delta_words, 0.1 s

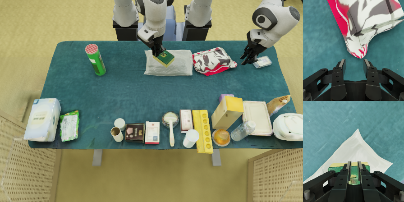R 18 811 700, 0 100 0, -68 0 74, 14. L 527 886 714, -25 97 2, 10 0 100, 36. Camera 957, 0 89 45, 100 0 0

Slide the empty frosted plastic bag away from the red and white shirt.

R right 28 up 8 away 6 cw 8 open 41 L left 14 up 19 near 18 tipnear 1 cw 8 tipright 1 open 40
